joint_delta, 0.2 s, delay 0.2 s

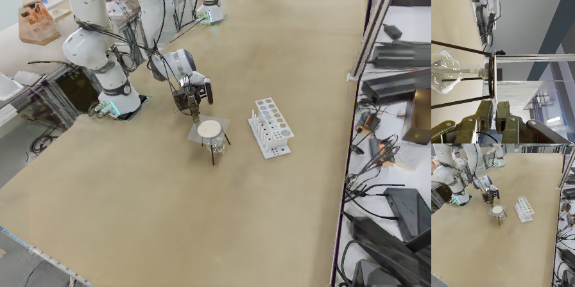R joints 7 27 15 -150 -107 84 85, 475 -95 130, 60 -80 0, 0 0 100, 4. Camera 858 -601 713, -35 56 -75, 90 41 -12

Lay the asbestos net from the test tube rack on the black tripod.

R506501503498507497503554
